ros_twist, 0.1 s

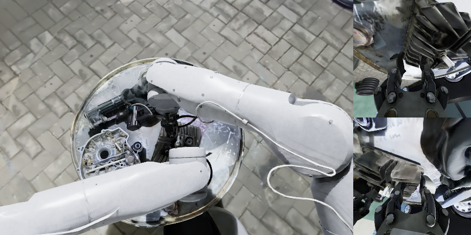R 471 -47 47, -13 3 -99, 95 -28 -13, 37. L 329 -45 46, 13 -3 -99, 95 -27 13, 37. Camera 277 -7 765, 28 -9 -96, -32 -95 -1

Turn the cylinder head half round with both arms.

right_twist: {linear: {x: -0.038, y: -0.051, z: 0.006}, angular: {x: 0.03, y: -0.02, z: -0.73}}
right_gripper: {position: 0.000}
left_twist: {linear: {x: -0.019, y: 0.052, z: 0.004}, angular: {x: 0.03, y: -0.02, z: -0.75}}
left_gripper: {position: 0.000}
